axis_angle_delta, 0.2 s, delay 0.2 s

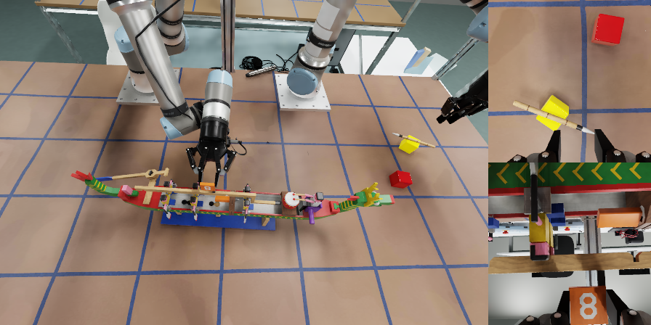R 596 -40 212, 96 -6 -26, 7 100 0, 35. L 356 748 220, 0 0 -100, 1 -100 0, 33. Camera 816 17 706, -50 7 -86, 2 100 6

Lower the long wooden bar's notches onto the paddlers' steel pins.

right position: 0.2 2.1 -0.9; rotation: 0.89 -0.43 -0.13 0.1; gripper: 0.0
left position: 0.0 0.0 0.0; gripper: 3.3
